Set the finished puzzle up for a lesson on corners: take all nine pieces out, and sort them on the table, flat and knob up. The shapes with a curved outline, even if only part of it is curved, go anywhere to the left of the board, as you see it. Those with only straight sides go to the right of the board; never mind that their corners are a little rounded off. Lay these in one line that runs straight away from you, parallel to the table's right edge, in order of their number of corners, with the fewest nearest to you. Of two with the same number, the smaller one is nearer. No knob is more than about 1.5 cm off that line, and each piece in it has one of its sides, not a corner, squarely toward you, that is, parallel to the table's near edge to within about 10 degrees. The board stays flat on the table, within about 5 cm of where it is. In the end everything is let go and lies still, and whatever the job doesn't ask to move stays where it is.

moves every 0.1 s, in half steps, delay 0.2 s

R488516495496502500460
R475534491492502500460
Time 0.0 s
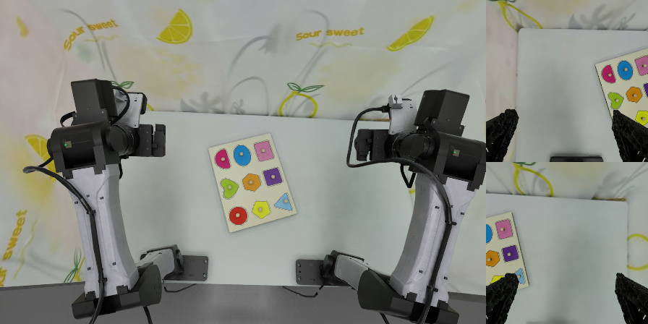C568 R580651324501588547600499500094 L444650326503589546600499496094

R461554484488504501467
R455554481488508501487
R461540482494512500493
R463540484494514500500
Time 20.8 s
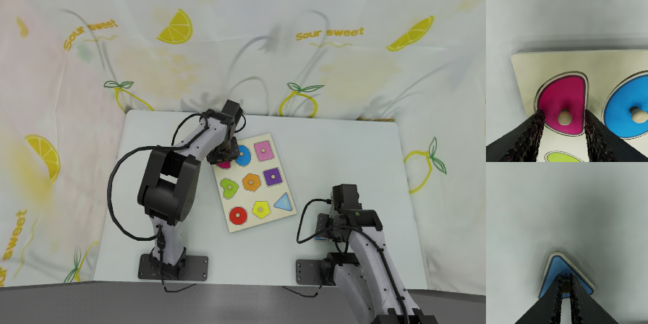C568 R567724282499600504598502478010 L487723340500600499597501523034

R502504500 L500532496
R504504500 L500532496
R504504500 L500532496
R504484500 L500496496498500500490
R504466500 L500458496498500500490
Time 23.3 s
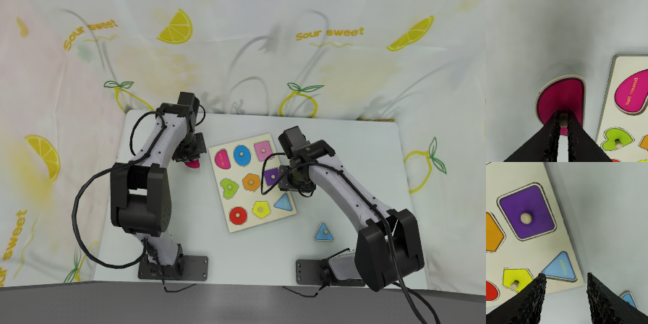C568 R539710314497600500600503493042 L462712337500600495597502525010

R455500551 L456480501510506499491
R461500543 L464476504512506499491
R474500530500500494500 L476474507512506499491
R485512517 L482484505512506501491
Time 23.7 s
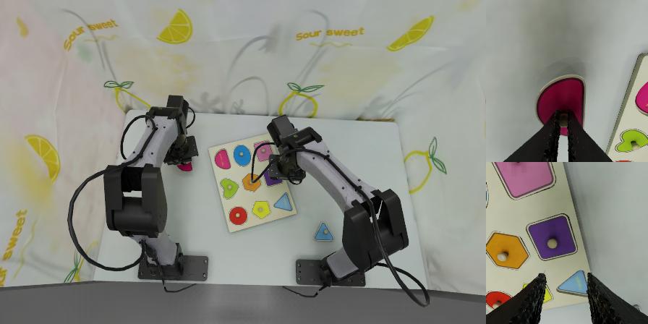C568 R532710323496600501600504496042 L456713335500600494597502525010

R492520506498500494500 L486492505512506501491
R492526506498500494500 L488498505510506501491
R492528506 L487494509512504501491
R492524506 L487488513512504501491
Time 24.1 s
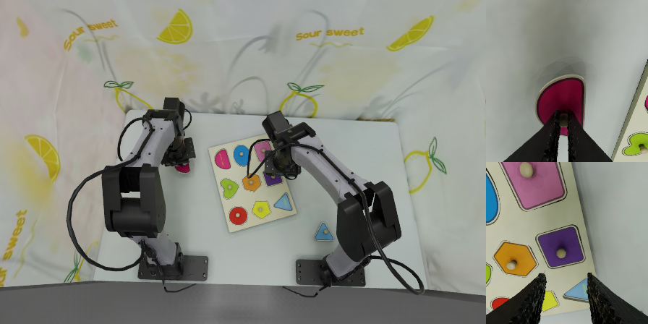C568 R530711326497600501600503496042 L455715334500600494597501524010

R494526502 L489490513510502501491
R496528500 L489492511510502501491
R498534498498500494500 L491496509508502502491
R498534496498500494500 L490500507508502502491
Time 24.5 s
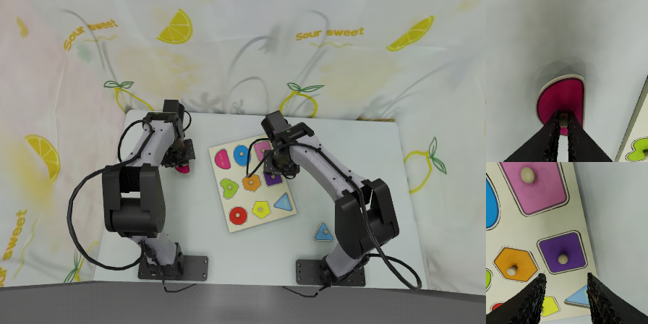C568 R529712327496600502600504496042 L454717334500600496597501523010

R498528496498500494500 L491494509508502502491
R496522498498500494500 L491492509506502502491
R496518500498500494500 L491488509506502502491
R496518498498500494500 L490486507506502502491
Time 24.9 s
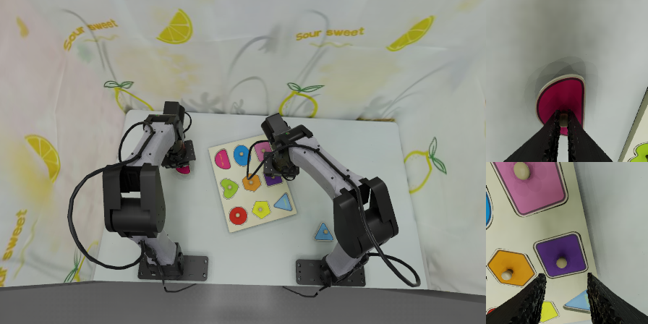C568 R530715327496600502600504496042 L454719334500600497597501523010

R496516498498500494500 L490486507506502502491
R498516498498500494500 L490488507
R498516496498500494500 L490488507
R498516496498500494500 L490486505
R498516496498500494500 L490488505
R498514496498500494500 L490488505
R498514496498500494500 L490488505
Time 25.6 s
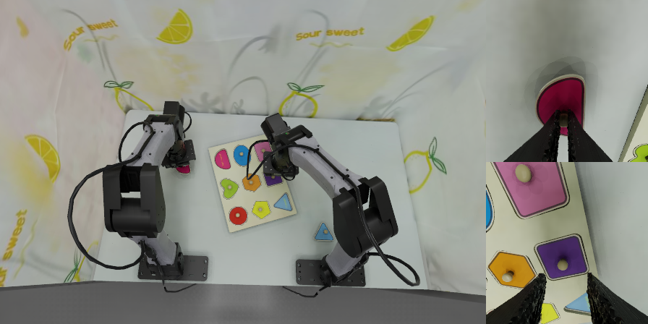C568 R529715327496600502600504497042 L454719335500600497597500523010

R500514496498502494500 L490488505
R502512498498502494500 L490488503
R502512498498502494500 L490488503
R502512498498502494500 L492488504
R502512498498502494500 L494486504
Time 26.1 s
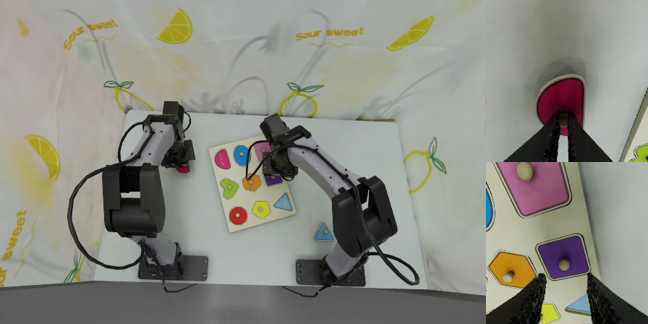C568 R529715327496600502600504497042 L454719335500600497597500523009

R502510498498502494500 L494486504
R502510498498500494500 L494486504
R502510498498500494500 L494486504
R502510498498500494500 L494486504
R502510498498500494500 L494486504
R502510498498500494500 L496488504
R502508498 L498492502
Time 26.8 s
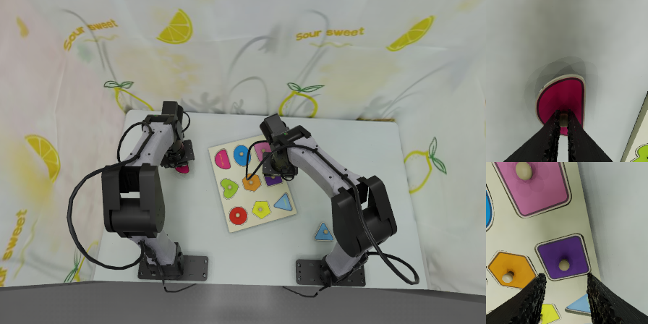C568 R529716327496600501600504497042 L453718335500600498597500523009

L500496502
hold
hold
hold
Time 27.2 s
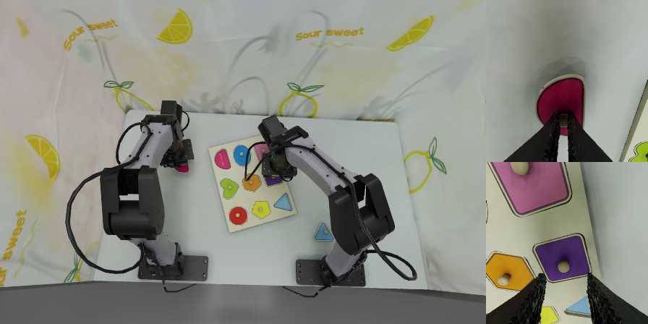C568 R529717326498600500600502497042 L453717335500600499597500522009

R498510502
R492520504
R492528504 L496510500
R492530506 L492522500
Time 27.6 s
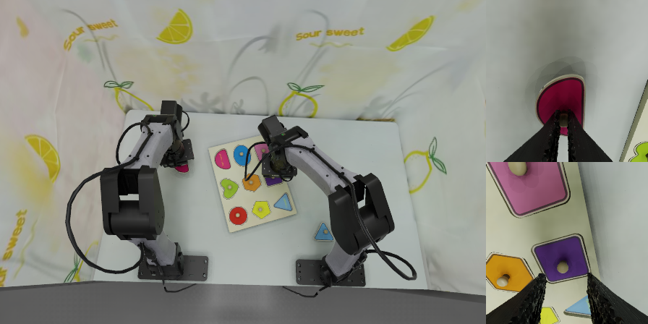C568 R529717326499600500600501497042 L453717335500600499597500522009

R494528504 L492532500
R496524504 L492540500
R498524502 L494540500
R498522502 L496540500
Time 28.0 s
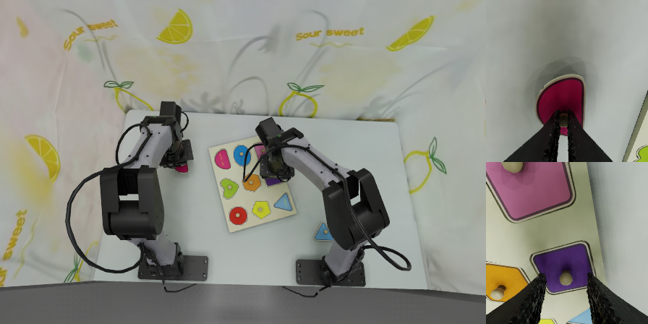C568 R528721327499600500600501497042 L453718335500600500597500522009

R500526502 L496546498
R498530502 L498550496494500500491
R500528500500500500467 L498546494492500500515
R500528500500500500467 L498538494492500500515
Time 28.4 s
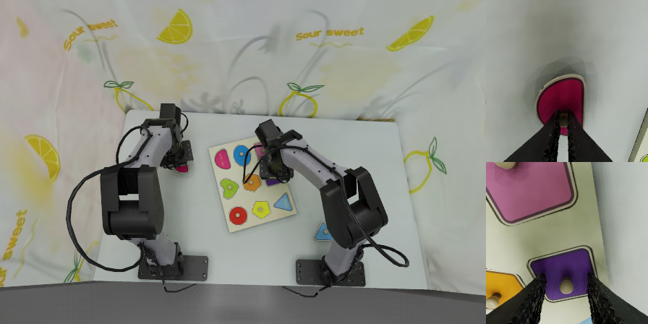C568 R528723327499600500600501497042 L452721336500600503597499522009

R500528498500500500483 L498530494494500500512
R500528494 L498528492494500500500
R500528494 L498528492492500500500
R500528494 L497528490492500500500
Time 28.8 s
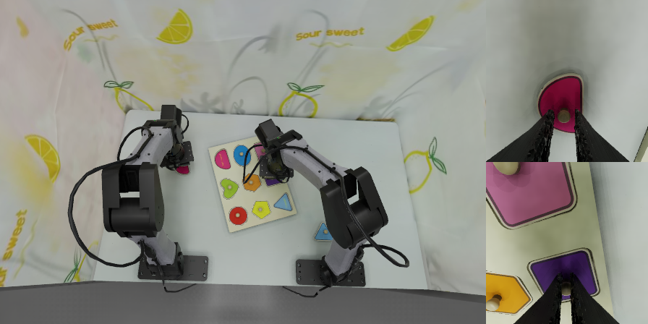C568 R528723327499600501600501497010 L452722337500600503597499522023

R500500494498500500491 L497506490492500500500
R500472494498500500491 L497484490492500500500
R503450492498502502492 L501462490492500500518
R506428494 L503440490494500500518
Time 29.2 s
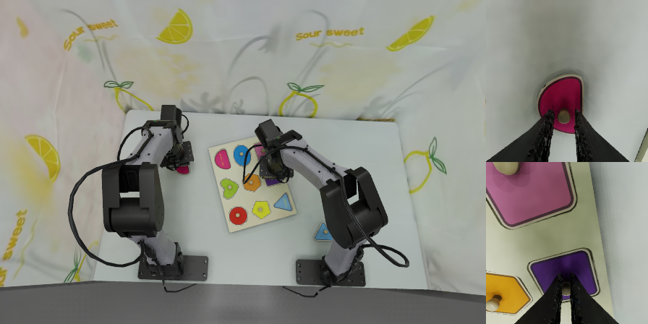C568 R528723327500600501600500496010 L452723336500600502598499522023

R527424480500506502492 L529436484496504500510
R550424467502512504492 L554442471496506500500
R550440463500510502492 L552464467494504500500
R569464452496514500492 L560480462492502500500
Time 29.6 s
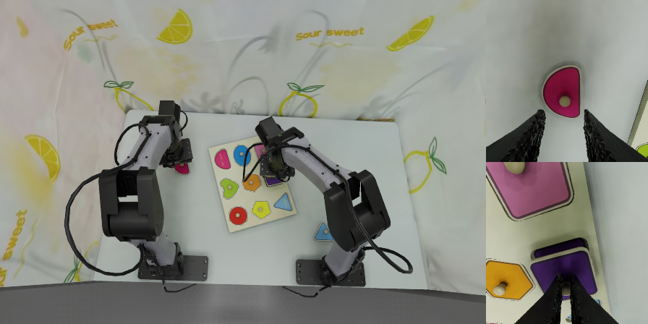C568 R529718326500600501600500496010 L454716336500600502598499521040

R575482443494516500492 L562490458494500500500
R586486435494518500492 L571494452494500500500
R567480452498514502492 L559498454492500500500
R563480454500512502492 L557502454492496500500
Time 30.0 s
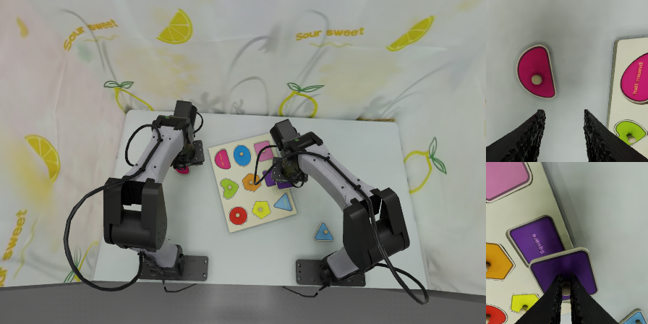C568 R538714320500600501599500488010 L464712332501600503599499515040

R565486450500510502492 L559506452490496503500
R579488441498512502492 L569506444490498503500
R563486454500508502492 L557504452492498502500
R561488454500508502492 L551504453492496502500
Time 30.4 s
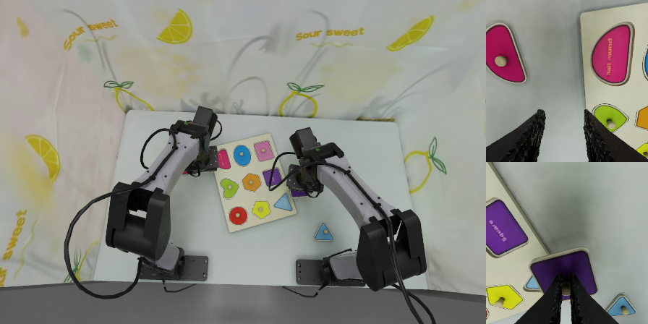C568 R549713314500600501598500479010 L475711328501600502599499512040

R561492448498506502492 L551504453492496502500
R563494446498508502492 L551504453492496502500
R555492451498506502492 L549504453492498504500
R543494457 L536504460492494504500
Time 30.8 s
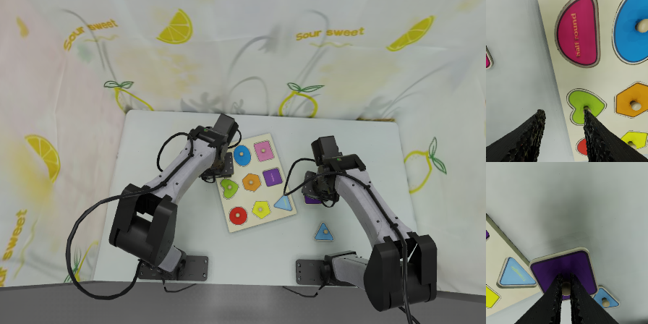C568 R559712308500600502596501470010 L485711323502600502600498508040

R528496464496498502492 L520504469492494504500
R516506471 L509512477494494504500
R507512478 L503520482494494504500
R507516482 L501526484494494504500
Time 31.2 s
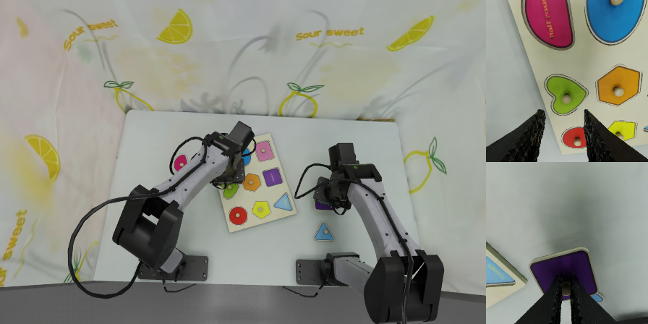C568 R566713304500600502594501466010 L492711319502600502600498507040

R505514490 L501528486494496504500
R504508500506498504492 L501524490496496502500
R502508504506498504492 L504526494
R502510506508498503492 L504530494
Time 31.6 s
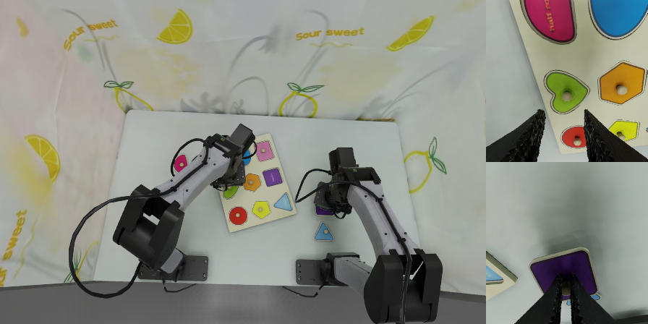C568 R566715301500600498595499467010 L492712318501600501600499508040

R502514506506498504492 L504532494
R502512504506498504492 L504530494
R502506506506498504492 L502528494496498504500
R500504506506498504492 L504524494496498504500
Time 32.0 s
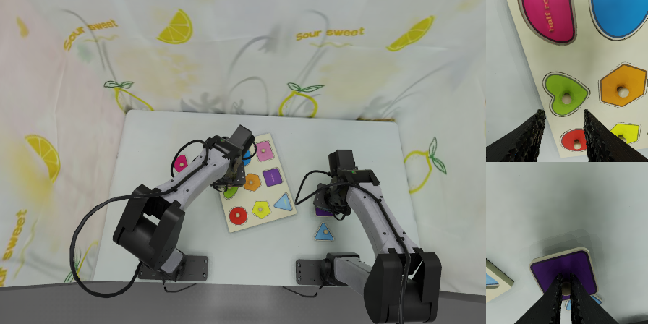C568 R567717300500600499594499467010 L492713318501600501600499508040

R500502504 L502524492494498504500
L500524492494496504500
L500524492494496504500
L500524492494496504500
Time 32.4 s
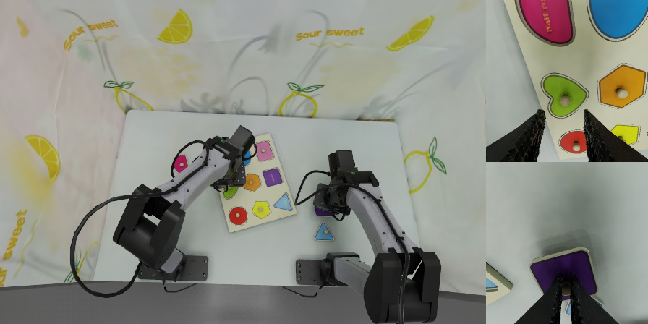C568 R567718301500600500594500467010 L492714318502600502600498508040

L500524492494498504500
L499524490494498504500
R500496504 L499524490494498504500
R498496504 L499524490494498504500
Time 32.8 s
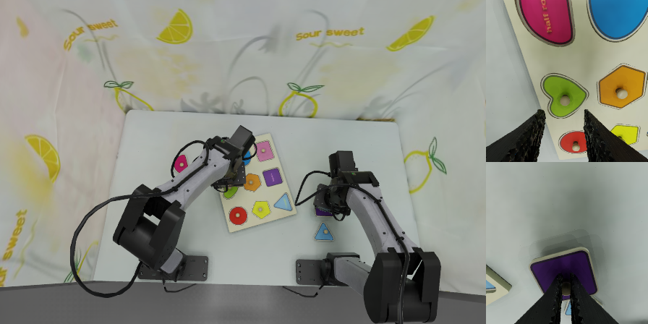C568 R567719301500600500595500467010 L493714318502600502600498508040

R498496502 L500522492494498504500
R496496502 L500522492494498504500
R496496502 L500520492494498504500
R496498500 L500518494494498504500
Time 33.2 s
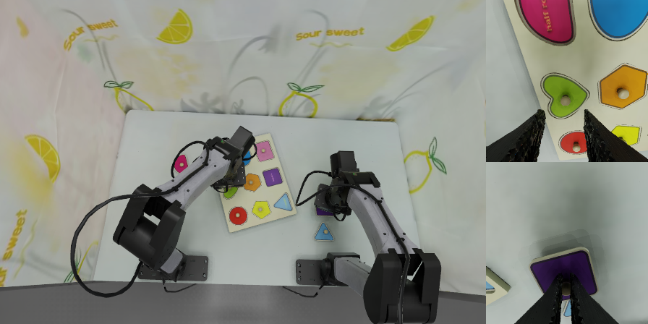C568 R567718301500600501595500468010 L492714318502600502600498508040

R496498500 L500518494494498504500
R496498500 L500518494494498504500
R496496502 L500516494496498504500
R496496502 L500516494
R496498502 L500514494
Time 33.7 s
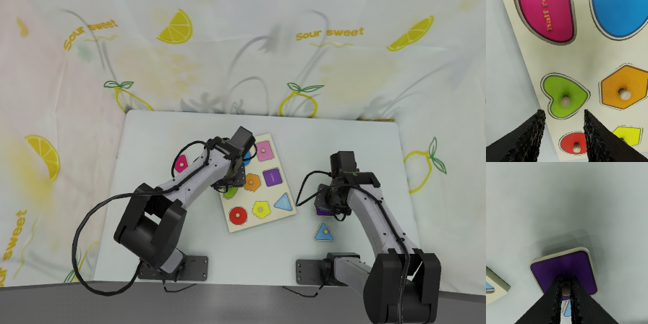C568 R567719301500600501595500468010 L492715317501600501600499509040

R496498502 L498512496
R498498502 L498512496
L498510498
L498510496
L498510496
R498498500 L498510496
R500508506 L498524494
R505518510504500500492 L500536492
R507526510 L500544492
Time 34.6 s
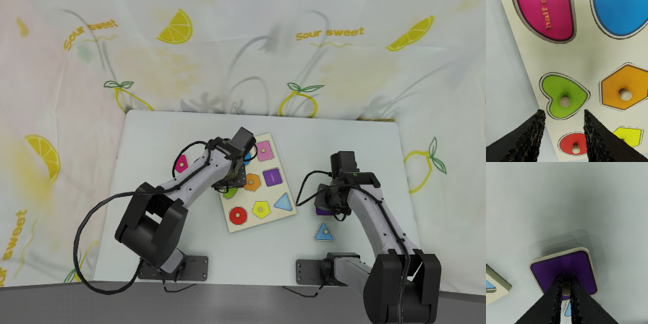C568 R567718301500600501595501468010 L493715317501600501600499509040

R504532508504500500492 L502540496
R502530508 L502534502
R502528506 L502528504
R500522506 L502532504
